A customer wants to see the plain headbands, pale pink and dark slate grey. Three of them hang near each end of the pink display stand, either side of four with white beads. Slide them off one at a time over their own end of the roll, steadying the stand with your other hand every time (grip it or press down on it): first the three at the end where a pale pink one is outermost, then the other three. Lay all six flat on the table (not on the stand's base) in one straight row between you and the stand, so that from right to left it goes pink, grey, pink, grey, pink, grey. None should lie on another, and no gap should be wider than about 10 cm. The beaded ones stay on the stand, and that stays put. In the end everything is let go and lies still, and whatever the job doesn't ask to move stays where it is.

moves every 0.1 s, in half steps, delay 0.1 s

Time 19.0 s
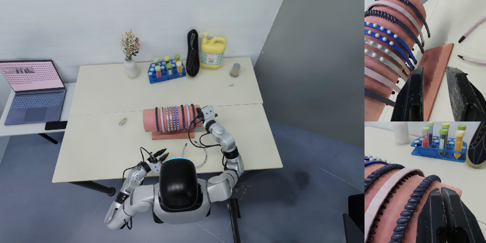C563 R517711377451523584587499550000e558722307 L478730332569513572551562440020e431726256

R503528495490500497500 L457474554468446437500
R502530496491500495500 L468474553474444440500
R502528496491500495500 L475476554475440443500
R503528495489500496500 L485476549481436448500
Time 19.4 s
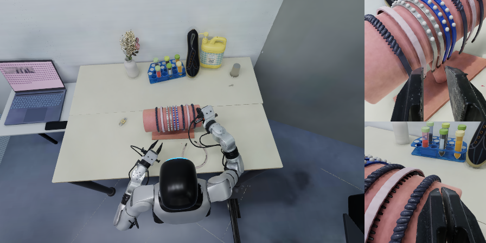C563 R517711377451523584587499550000e558722307 L471724343542503591587526459020e439733258

R503528495489500496500 L491476541483432456500
R503528495489502496500 L498478529487434470500
R503528495489500496500 L501480519488438480500
R503528495489500496500 L504480509494458490500
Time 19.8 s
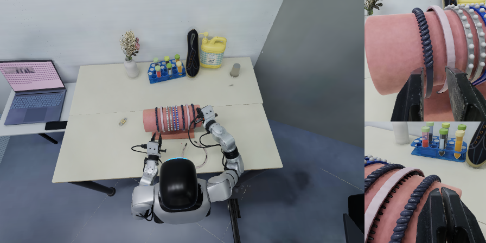C563 R517711377451523584587499550000e558722307 L469721350507504600600503493020e451740267

R501530494490500497500 L508480507497474494500e513502564
R502528496491500495500 L506488501496490498500e502498538
R502528496491500495500 L507492499
R503530495489500496500 L506496497
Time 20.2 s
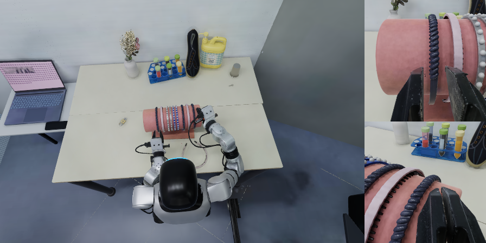C563 R517711377451523584587499550000e558722307 L469719352490508599600500510020e453741277

R503528495489500496500 L504490497
R503528495489500496500 L505488498
R503528495489500496500 L505488498
R502528496490500497500 L505488498
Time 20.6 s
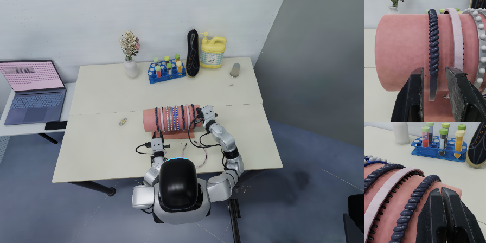C563 R517711377451523584587499550000e558722307 L469720352490508599600501510020e453741277

R502528496490500497500 L504490497
R502528496490500497500 L501490498
R503528495490502497500 L499490497
R503528495490502497500 L499490497
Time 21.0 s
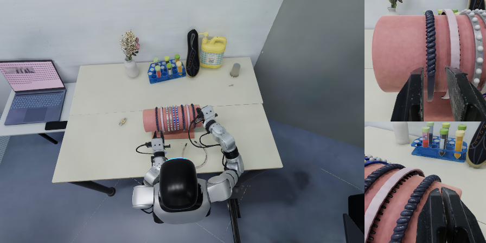C563 R517711377451523584587499550000e558722307 L470719351491508599600501509020e453741277

R503528495491502495500 L499490497
R503530495489500496500 L499492497
R503530495489500496500 L499492497
R503530495489500496500 L499492497
R503528495489500494500 L499492497
R503528495489500494500 L499492497
R503528495489500494500 L501492498
R503528495490500497500 L502492496
R503528495490500497500 L502492496
R503528495491500495500 L502492501496500498500
R503528495489500494500 L502492505489500496500
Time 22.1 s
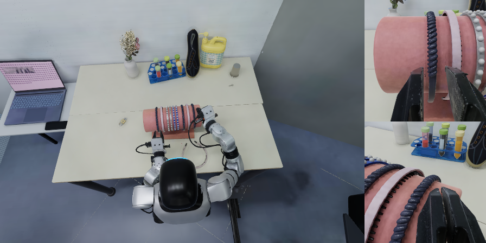C563 R517711377451523584587500550000e558722307 L469719352489508599599501511020e455741280

R503528495489500494500 L501496514476502494500
R503530495489500496500 L500504521467502493500
R503528495489502496500 L498508520475502495500
R503528495489500496500 L494520519480502503500e498488533
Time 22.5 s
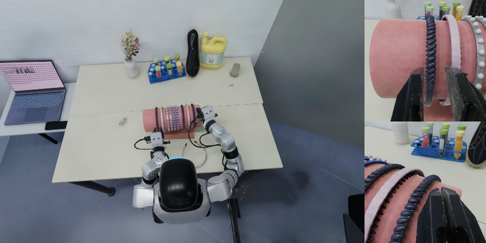C563 R517711377452523584587499550000e558722307 L470716355491519598599496510020e458739290

R503530495489500496500 L494528515485500506500e470492513
R503530495489500494500 L505532516484502500500
R503528495491500495500 L505546516479500497480
R503528495491500495500 L504548518478500499480
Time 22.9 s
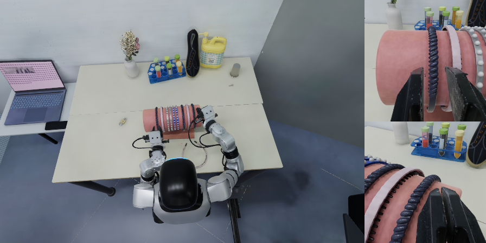C563 R517711377452523584587500550000e558722307 L469713355491516598600498509008e457738293

R503528495491500495500 L500548521478500502492e480496503
R502528496489500496500 L500548521478500502500e480496503
R503530495489500496500 L502546517479500500500
R503530495489500496500 L499536513484498500500
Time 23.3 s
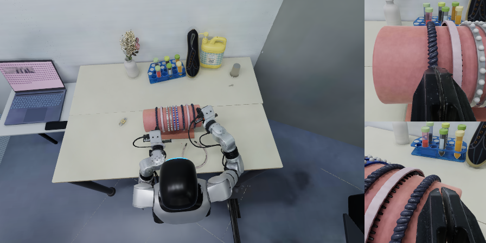C563 R517711377452523584587499550000e558722307 L469716356492521597600498509000e455737293

R503528495491500495500 L497526510487498502500
R503528495491500495500 L497516505492498502500
R503528495491500495500 L498510504
R505530496489502496500 L497508501
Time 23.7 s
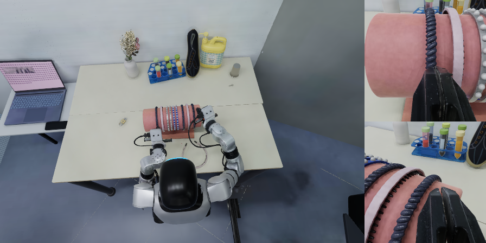C563 R517711377451523584586499550000e558722307 L469719357491525596600499510000e456737293

R505530496489502496500 L497504501
R505530496489502496500
R503530495489500496500
R503530495489500496500
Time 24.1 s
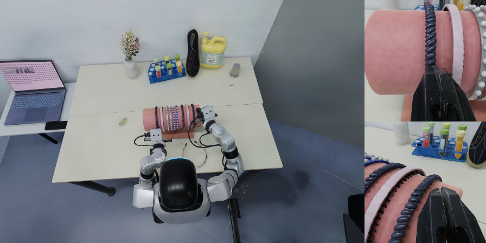C563 R517711377451523584586499550000e558722307 L469719357491526596600499510000e456737293

R503530495489500496500
R503528495489500494500 L498500495500500500519
R503528495489500494500 L498498487500500500519
R503530495489500494500 L498496483499500502514
R505528496490502497500 L502492480
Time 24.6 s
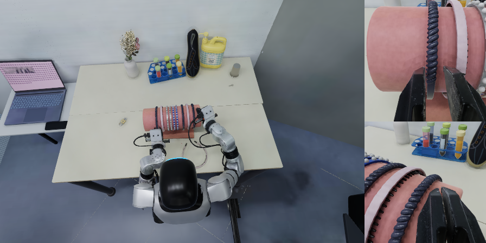C563 R517711377451523584586499550000e558722307 L469720356490527596599500510018e456737293

R505528496491502495500 L502494488e486498501
R505528496490502497500 L504494493e481496501
R505530496489502496500 L506496497
R505530496489502496500 L505498498
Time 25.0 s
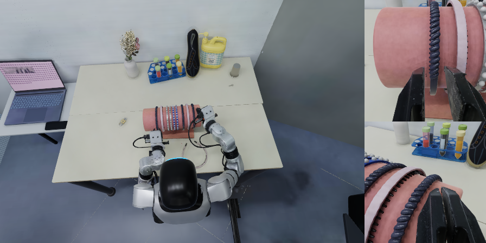C563 R517711377451523584586500550000e558722307 L469719354490527596600501510018e455737293

R503530495489500496500 L504498497
R503530495489500496500
R503530495489500496500
R503528495489500494500
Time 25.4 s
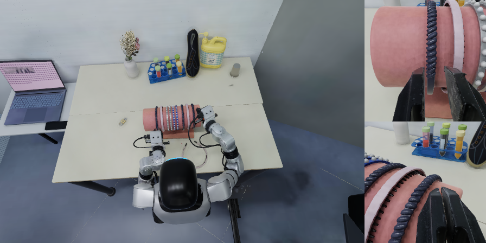C563 R517711377451523584586500550000e558722307 L469719354491527596600500509018e455737293

R503528495489500494500
R503528495489500494500
R505528496490502497500
R505528496490502497500
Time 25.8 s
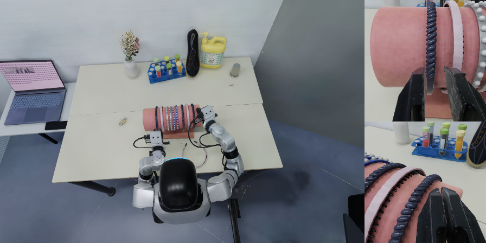C563 R517711377451523584586499550000e558722307 L469719354491527596600500509018e455737293

R505528496490500497500
R503530495489500496500
R505528496489502494500
R505528496489502494500 L497504510
R503528495489500494500 L494508519498502499500
R503528495490500497500 L493510526
R503528495490500497500 L494510524
R505528496490502497500 L494502515e480494503
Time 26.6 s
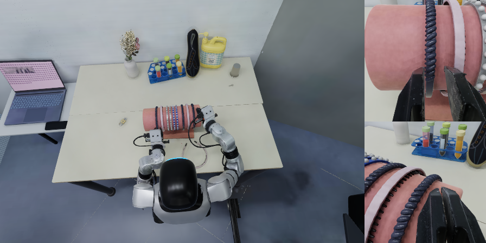C563 R517711377451523584586499550000e558722307 L469720357493528596600499508018e453737293

R504528497489502494500 L497498510e480494503
R505530496489502494500 L499498506502500501482
R503530495489500496500 L501498503501500498482
R503528495490500497500 L499498502502500501493
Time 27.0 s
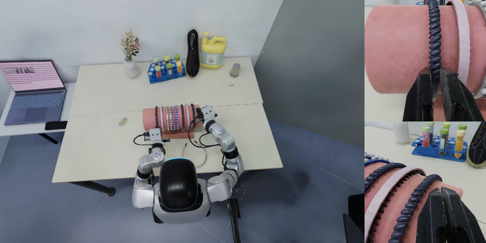C563 R517711377451523584586499550000e558722307 L469720358493527596600499508007e450736293

R503528495490500497500 L496498503502500501493
R505528496490500497500 L496498503500500500493
R505528496491502495500
R505528496491502495500
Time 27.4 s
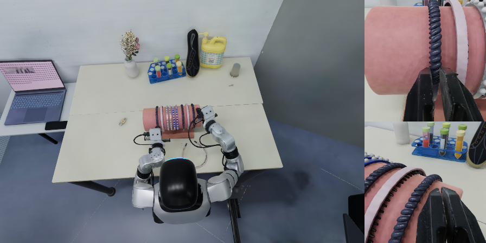C563 R517711377451523584586499550000e558722307 L469720358493527596600499507007e450736293

R505528496489502494500
R504530497489500496500
R505530496489500496500
R503528495490500497500
R505528496491502495500
R505528496491502495500
R505528496489502494500
R504530497489500496500
R505530496489500496500 L488500498
R505528496491500495500 L477500496
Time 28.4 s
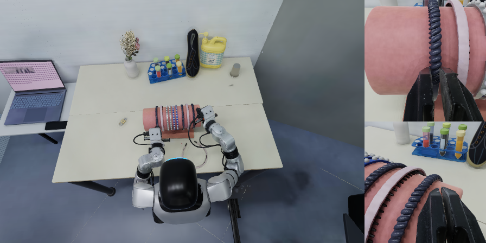C563 R517711377451523584586500550000e558722307 L468720358493527596600499508007e449736293

R505528496491502495500 L451498494
R505528496491502495500 L430498491
R505528496489502496500 L410496489
R504530497489502496500 L405494491
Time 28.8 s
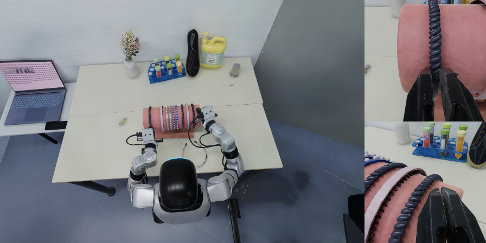C563 R517711377451523584586500551000e558722307 L456721357492528596600500508007e441734287

R504530497489502496500 L398498487502500508493
R503528495490500497500 L392504484505498516493
R503526495490500497500 L383522472506496547493e445456385
R503526495491500495500 L378534465506498572493e456446373
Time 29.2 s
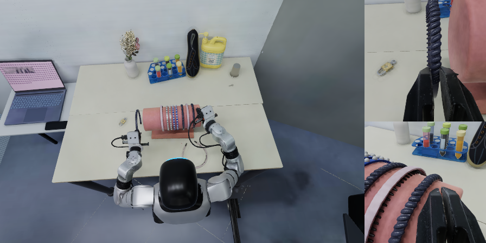C563 R517711377451523584586500550000e558722307 L437725353489530595599510509007e431729272

R505526496491502495500 L381536455505504590493
R504526497491502495500 L393536450503510593493
R504528497490502497500 L396534436502518597493
R503528495490500497500 L400534424497524597493
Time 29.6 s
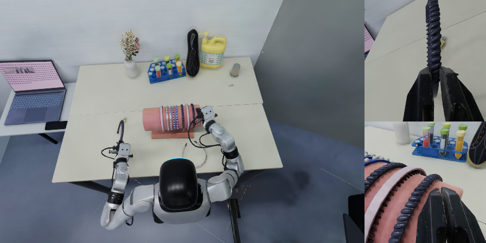C563 R517711377451523584586499550000e558722307 L415736342475523594581559507008e426719253

R503526495490500497500 L404532408486530593493
R503526495490500497500 L406532401478532590493
R505526496491502495500 L415530398473532583493
R505526496491502495500 L419534398470530575493
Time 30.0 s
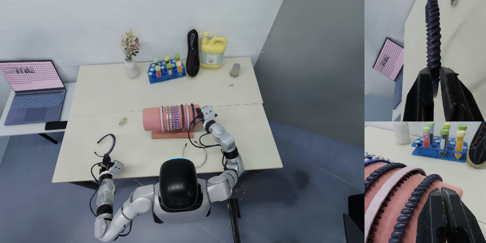C563 R517711377451523584586500550000e558722307 L399743325479522595539591487008e426711246

R504526497491500495500 L436538412473526558493
R504528497489500496500 L446540427475520546493
R505526496490500497500 L466538449483512527493
R505528496490502497500 L480532466487506516493
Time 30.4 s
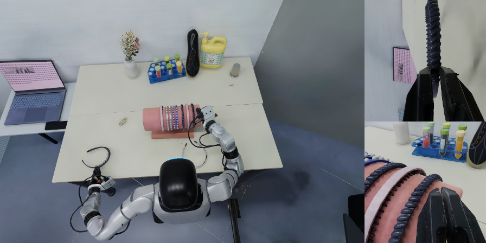C563 R517711377451523584586499550000e558722307 L390750314484529594508596472008e424708248

R505526496491502495500 L488518480488502505540
R506526497491502495500 L492506486487500502540
R505526496489500494500 L494502485471500498540
R504528497489500494500 L494498483459498496521
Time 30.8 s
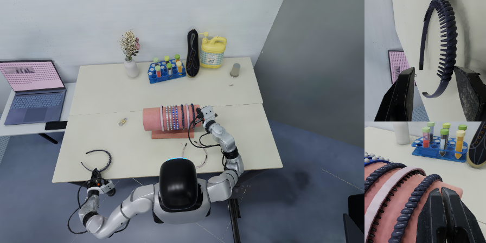C563 R517711377451523584586500550000e558722307 L390754311486537592507593463050e423707249

R505526496491500495500 L493492492470498497508
R505526496490502497500 L493488501488498498500
R504526497490502497500 L491492500
R504526497490502497500 L490492497
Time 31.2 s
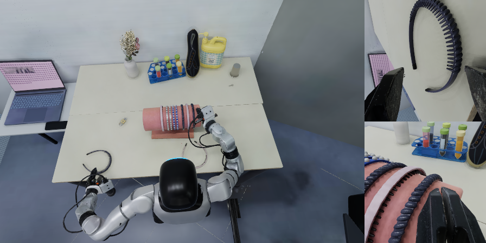C563 R517711377451523584586500550000e558722307 L390753311487549586509587452057e422703248

R503526495491500495500 L491494495
R503526495491500495500 L492492498
R503526495490500497500 L493494496
R504526497490500497500 L495498497
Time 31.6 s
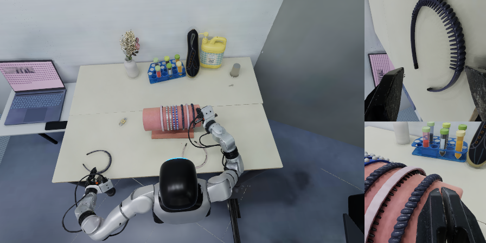C563 R517711377451523584586500550000e558722307 L389752311487549586509587452057e422702248

R504526497491500495500
R506526497491502495500
R505526496491502495500
R505526496490502497500
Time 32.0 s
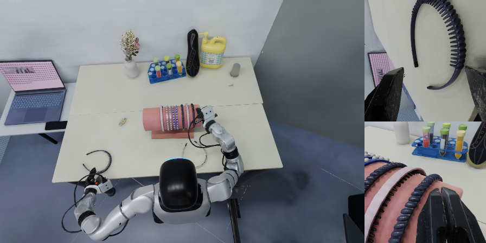C563 R517711377451523584586499550000e558722307 L389752310486549586509587452057e422701247

R504526497490500497500
R504528497490500497500 L503498486
R505526496491500495500 L505494471
R505526496491502495500 L520466484514490483500
R505526496491502495500 L536440506527484467500
R504526497490502497500 L570438552542476445462
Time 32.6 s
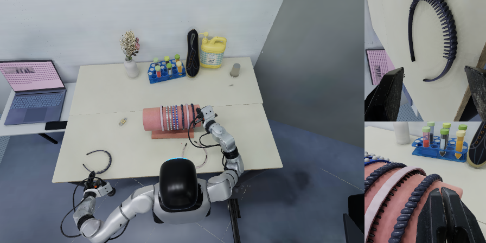C563 R517711377451523584586499550000e558722307 L391749306486547587518588456057e424700244

R502528496490500497500 L597444590547474435462
R503526495490500497500 L618460606548476426475
R505526496490500497500 L625470605541480425494
R505526496490502497500 L630474596535484424500
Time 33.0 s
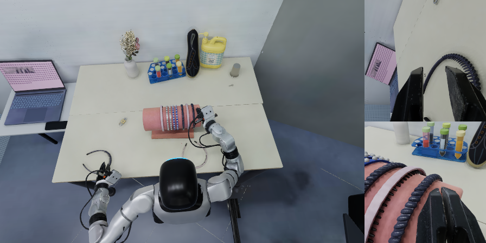C563 R517711377451523584586499550000e558722307 L408740323487525596557581487020e427705242

R504526497491502495500 L633474589531488423500
R505526496491502495500 L640468577526492423500
R505526496491500495500 L645460568523494426500e530592549
R503526495490500497500 L653454554516498434500e535592560
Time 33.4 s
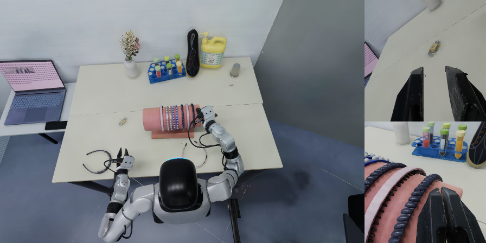C563 R517711377451523584586500550000e558722307 L430734339487512599588547506020e431719249

R505528496490500497500 L656450545510500440500
R504526497491502495500 L661446536507504449500
R505526498491502495500 L662446530504504455500
R505526496489500494500 L649452525502506467500
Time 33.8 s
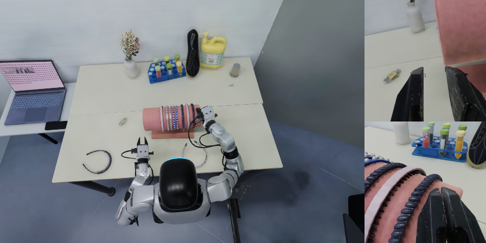C563 R517711377451523584586500550000e558722307 L455724348488507599598514511020e440734265

R503526495490500497500 L639460522499508472500
R505526496490500497500 L599476516498506483500
R505526498491502495500 L565482515499504493500
R504526497491502495500 L533488507
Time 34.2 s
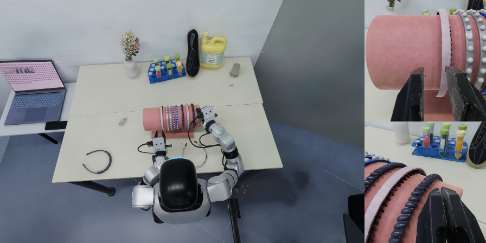C563 R517711377451523584586499550000e558722307 L473720353490510599600502509020e451740281

R505526498491502495500 L524486502
R504526497490500497500 L515486497505504498500
R503526495490500497500 L515482497505504498500
R504526497490502497500 L514482499506504497500
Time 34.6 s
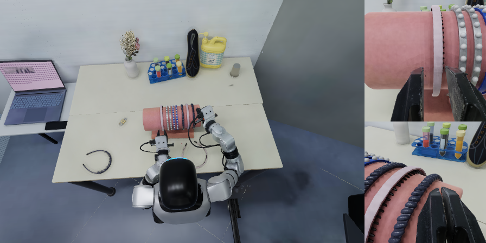C563 R517711377451523584586499550000e558722307 L474720353490511599600502509020e453740283

R504526497491502495500 L513482498506504497500
R504526497491500495500 L511484497505504498500
R502526496490500497500 L505486498
R505526496490500497500 L503492499
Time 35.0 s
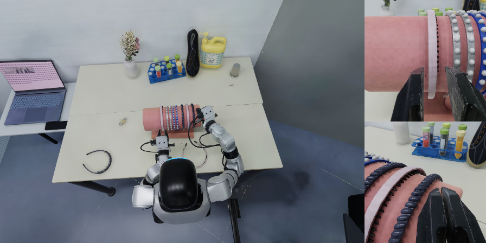C563 R517711377451523584586499550000e558722307 L475718353492509599600500508020e453740284

R504526497490502497500
R504526497490502497500
R504526497491502495500
R505526496490500497500
R503528495490500497500 L500502504494500499500
R502528496490500497500 L498504508485500499500
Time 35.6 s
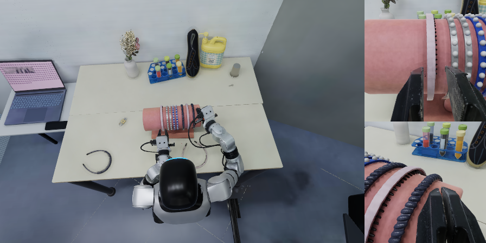C563 R517711377451523584586499550000e558722307 L475718353492509599600501508020e456740286

R505530498491502495500 L497510519474500497500
R505532496491502495500 L494518527466500500500
R505532496491502495500 L493522526472500501500
R505532496489500496500 L492528523479502505500e490488526
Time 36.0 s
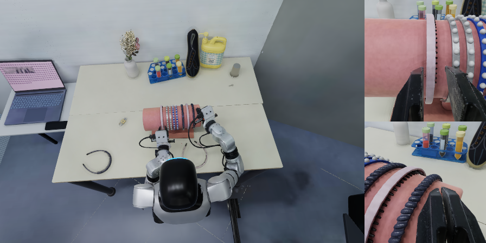C563 R517711377451522584587499550000e558722306 L475717357492523597600498508020e462738292

R505532496489500496500 L495522513489502503500e468496512
R505532496489500496500 L505510507
R505532496489502496500 L509504500497502496480
R505532496489502496500 L506502501498502499480
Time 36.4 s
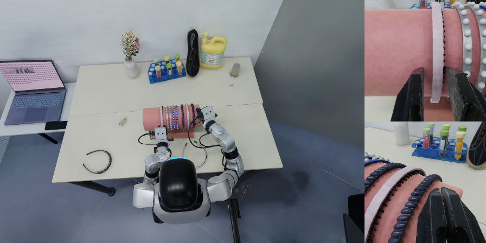C563 R517711377451522584586499550000e558722306 L474720359491527596600501509008e461737294

R505532496489502496500 L506502501500502500492e483498502
R503530495489500496500 L506502501500502500493e483498502
R503532495489500496500 L506502501499504497493
R505532496489500496500
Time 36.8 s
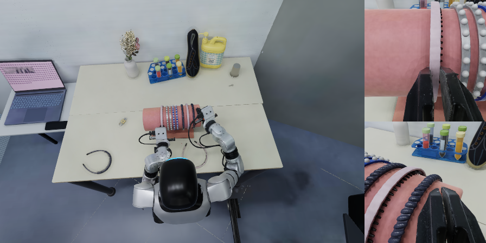C563 R517711377451522584586499550000e558722306 L475720359492527596600500508007e459737295

R505530496489502496500
R505532496489502496500
R505532496489502496500
R503532495489500496500
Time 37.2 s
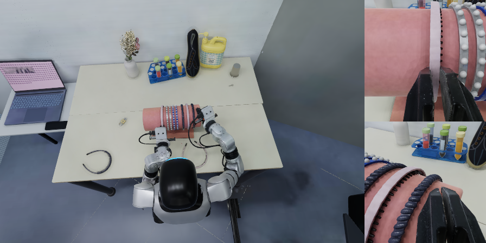C563 R517711377451522584586499550000e558722306 L475720359493527596600499508007e459737295

R503532495489500496500
R503532495489500496500
R505532496489500494500
R505532496489502494500
R505532496489502496500
R505532496489502496500 L488502498
R503532495489500496500 L477500496
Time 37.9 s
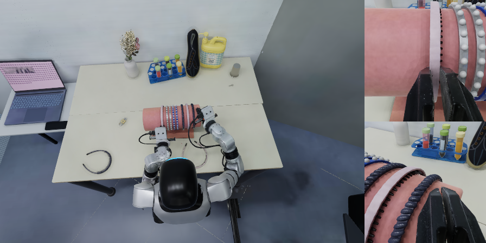C563 R517711377451522584586499550000e558722306 L475720359493527596600499507007e459737295

R505532496489500496500 L447500493
R505532496489500496500 L421500491
R505532496489502496500 L401498489e404488468
R505532496489502496500 L397496489e394480456
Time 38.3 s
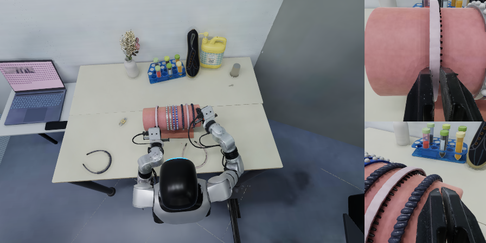C563 R517711377451522584586499550000e558722306 L463720358493527596600500507007e450736291

R505532496489502494500 L396494490
R505532496489500496500 L402492492501498494494
R503532495489500496500 L398506483505502516493
R505532496487500495500 L404520472507508538493
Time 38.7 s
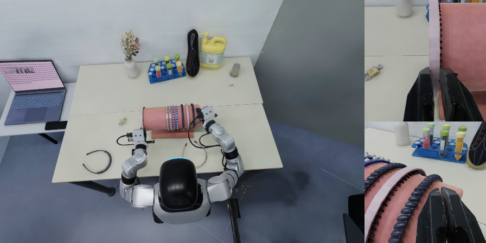C563 R517711377451522584586499550000e558722306 L447723355495530595600501505007e435731279

R505532496488502493500 L420526463514516565493
R506532497489502494500 L447522459520524580493
R505530496489500496500 L465524451522532589493
R505530496489500496500 L474526447520536593493
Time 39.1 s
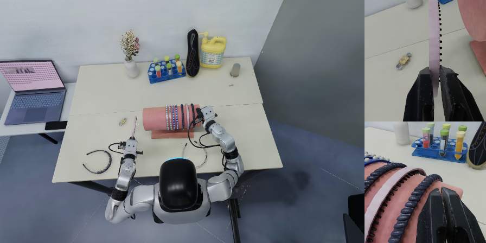C563 R517711377451522584586499550000e558722306 L434733346494527596591540494007e428723258

R505532496489502496500 L480524437517542594493
R506532497489502496500 L482528429513544592493
R505530496489502496500 L482528417509550587493
R505532496489500496500 L476524411506552585493
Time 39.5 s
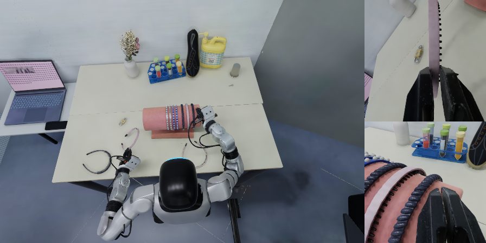C563 R517711377451522584586499550000e558722306 L430741333506522597555581478007e427713246

R505532496489500496500 L476524411502552579493
R505530496489500496500 L475526413503550573493
R506532497489502494500 L476530427504542559493
R506532497489502494500 L478536436501536548493
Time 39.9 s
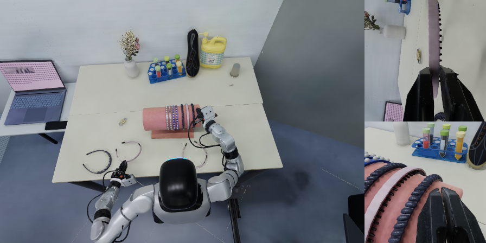C563 R517711377451522584586499550000e558722306 L426747319524527593508595470007e426706243

R506532497489502494500 L483532456499522531493
R505532496489502496500 L487526474498512520493
R505532496489500496500 L492512489497504510540
R503532495489500496500 L494510490491502509540
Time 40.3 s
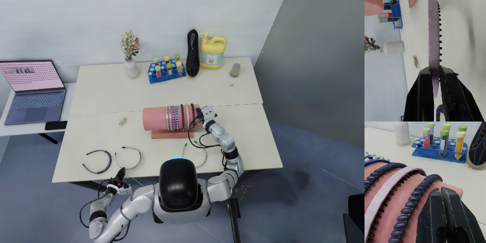C563 R517711377451522584586499550000e558722306 L425752314530531590492595470016e425704244

R505532496489500496500 L491502488475500512540
R506530497489502496500 L490496490462500515521
R505532496489502496500 L490488497474498511508
R506532497489502494500 L493486505493498505500
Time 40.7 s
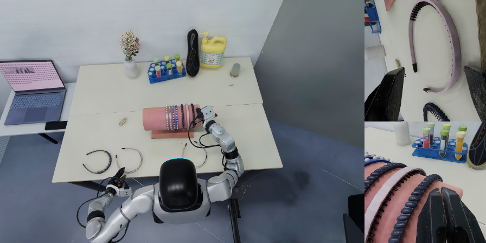C563 R517711377451522584586499550000e558722306 L425754311528549582486587453057e424700244

R505532496489500496500 L490490506
R505530496489500496500 L490492501
R505532496489502496500 L491494500
R506532497489502494500 L493494501
